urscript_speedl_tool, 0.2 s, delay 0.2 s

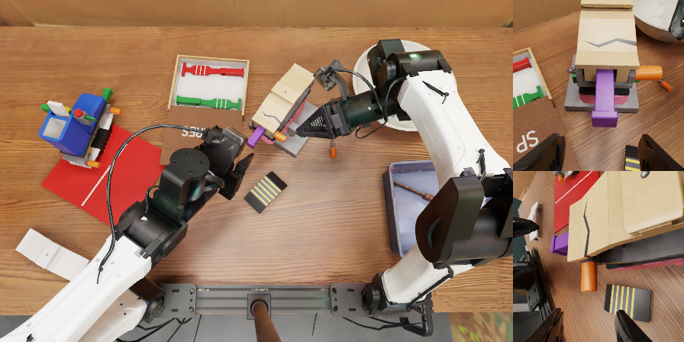R 106 601 281, -82 56 -8, 43 71 56, 34. L -28 609 232, 51 49 71, 82 -3 -57, 43. Camera 816, 1 95 30, 100 -1 0

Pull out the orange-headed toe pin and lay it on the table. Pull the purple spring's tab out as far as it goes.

speedl(in_tool([-0.002, 0.003, 0.003, 0.00, 0.00, 0.00]), a=5) # right
rq_move(167) # right
speedl(in_tool([0.000, 0.000, 0.000, 0.00, 0.00, 0.00]), a=5) # left
rq_move(145) # left
